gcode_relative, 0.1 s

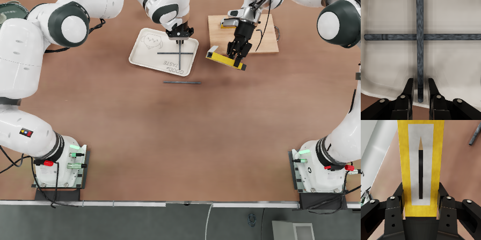R 384 -186 112, -83 29 -48, 56 44 -70, 45. L 578 48 20, 7 0 -100, 0 100 0, 22. Camera -222 21 1028, 35 2 -94, 2 -100 -1

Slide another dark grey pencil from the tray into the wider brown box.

T1 G91 G1 X0.0 Y0.0 Z0.0 A0.0 B0.0 C0.0 S5.4
T2 G91 G1 X0.3 Y-0.1 Z0.5 A0.0 B0.0 C0.0 S22.3
